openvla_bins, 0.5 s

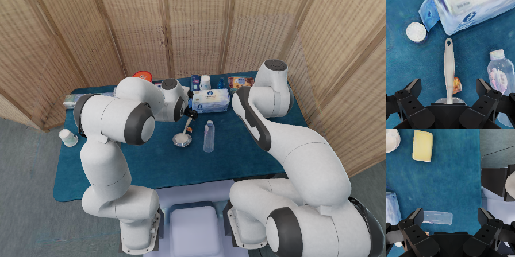R 249 -32 993, -1 50 86, 2 86 -50, 85. L -37 -60 1250, 19 38 91, 94 21 -28, 85. Camera 1154, 0 -50 -87

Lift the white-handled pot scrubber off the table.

128 128 128 128 128 128 255 129 134 140 128 128 128 255
